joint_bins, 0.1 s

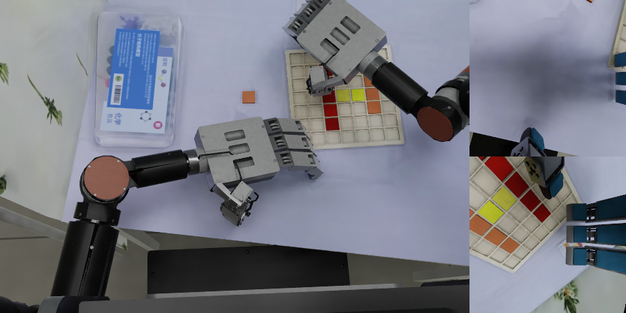R joints -17 89 110 62 -46 -62 -27, 528 -141 49, 17 -24 -96, -98 -14 -14, 18, tips -100 -69 134, -90 -98 127, -65 -114 123, -39 -129 119. L joints -82 -112 -76 93 -49 -66 -101, 270 -5 33, -12 15 -98, 70 -69 -19, 142, tips -105 37 147, -155 202 129, -125 219 128, -94 233 127. Camera 85 36 907, 28 -1 -96, -4 -100 0

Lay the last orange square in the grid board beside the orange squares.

128 128 128 128 128 129 128 38 128 128 128 128 128 128 128 128 128 128 128 128 128 128 128 128 128 128 128 249 128 128 128 128 128 128 128 128 128 128 128 128
